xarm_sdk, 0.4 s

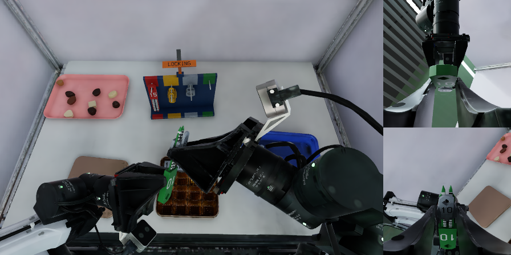R 166 -9 432, 57 82 4, 62 -39 -68, 23. L 129 21 379, -21 -91 35, 61 -41 -68, 26. Camera 27 -23 737, 49 1 -87, 1 -100 0
right.set_servo_cartesian([166.3, -8.7, 431.9, -86.6, -47.0, -37.1])
right.set_gripper_position(216)
left.set_servo_cartesian([129.0, 21.2, 379.4, -62.3, 40.3, -174.5])
left.set_gripper_position(242)

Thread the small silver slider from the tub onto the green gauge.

right.set_servo_cartesian([167.2, -8.7, 430.6, -86.4, -47.0, -38.0])
right.set_gripper_position(379)
left.set_servo_cartesian([129.1, 21.2, 379.3, -62.3, 40.3, -174.5])
left.set_gripper_position(0)
